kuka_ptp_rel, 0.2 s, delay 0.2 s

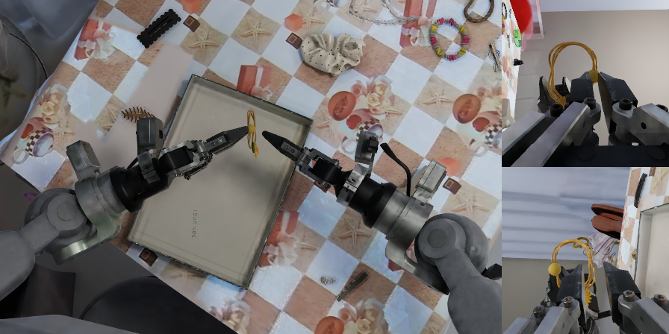R joints -62 42 -8 92 98 -28 -34, 374 -30 152, 34 94 -9, 15 -15 -98, 20. L joints 76 -56 2 -95 -98 14 37, 366 7 184, 61 -77 16, -14 10 99, 9. Camera 145 -57 1107, 19 4 -98, 23 -97 0

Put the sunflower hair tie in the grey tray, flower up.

R: PTP_REL {A1 0.00, A2 -0.06, A3 -0.02, A4 0.04, A5 0.11, A6 0.07, A7 0.06}
L: GRIP(0.0)
